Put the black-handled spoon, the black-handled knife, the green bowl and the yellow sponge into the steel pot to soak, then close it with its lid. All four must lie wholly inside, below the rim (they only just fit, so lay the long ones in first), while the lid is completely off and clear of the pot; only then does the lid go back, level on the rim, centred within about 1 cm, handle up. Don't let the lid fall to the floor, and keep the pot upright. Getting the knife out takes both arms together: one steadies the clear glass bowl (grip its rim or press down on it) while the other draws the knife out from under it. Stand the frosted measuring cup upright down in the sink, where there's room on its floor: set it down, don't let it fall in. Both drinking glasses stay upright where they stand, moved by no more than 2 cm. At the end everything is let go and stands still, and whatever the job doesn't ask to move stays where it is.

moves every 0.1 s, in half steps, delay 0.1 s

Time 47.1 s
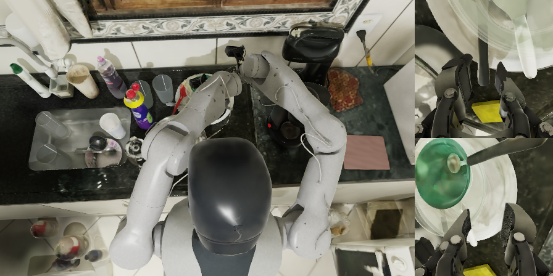C569 R518741405462588530592533519038e586678321 L495749374475596511588518543026e474659304

L498504506
L496500506
L498500506
L498500506
L496500504
L496500504
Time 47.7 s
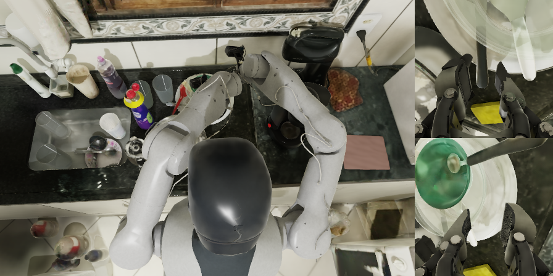C569 R518741405462588530592533519038e585678321 L495749375475596511588518543026e474659304

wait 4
R498502500 L500504500
R496504500 L498506500
R496508500 L496508500
R496510502 L496510498
R498506502 L498508498
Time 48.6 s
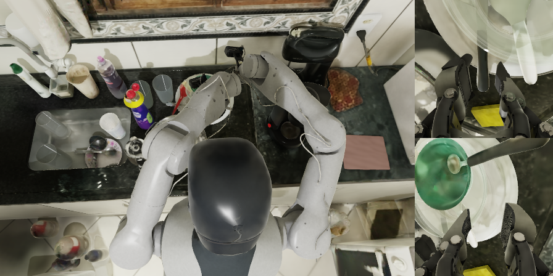C569 R518742405462588530592533519038e585679322 L494751375474596512588518544026e474659305

R496506500500500500494 L500506498
R496508500500500500494 L500508500
R496510500 L498510500
R496510500 L498510498500502500500
R496506500 L498506498
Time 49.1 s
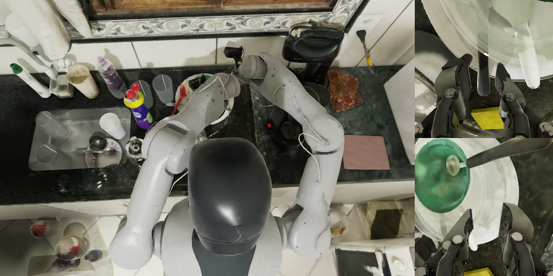C569 R517744406463588530592533519033e584680322 L493752375474596512588518543026e473660305

R496506500 L500506498
R496508502 L500506500
R496510502 L500510500
R496510500 L498510500
R496506500 L500506500
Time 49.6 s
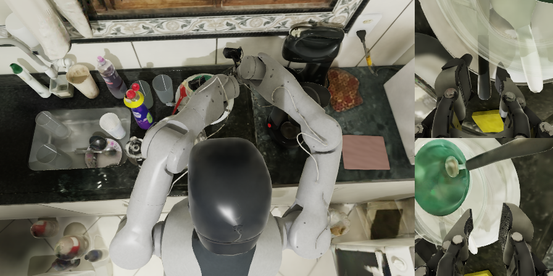C569 R516745406463588530593533519033e583680323 L493754375474596512588518543026e473660305

R496506500 L498506500
R496506500 L498508500
R496508502 L498510500e508504499
R496510502 L498510500e508504499
R498508500 L496506500
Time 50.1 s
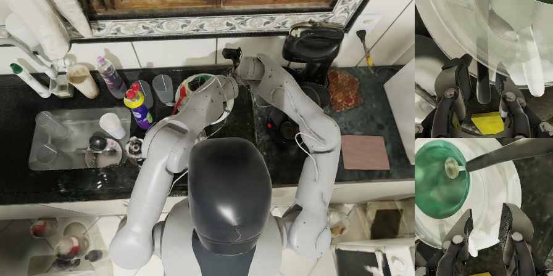C569 R516747407463588530593533519033e583681323 L492756375474596512588518543026e473661306

R498508500 L498504500
R496508502 L498506500
R496510502 L498508500
R496510502 L498508500
R496510502 L498508500
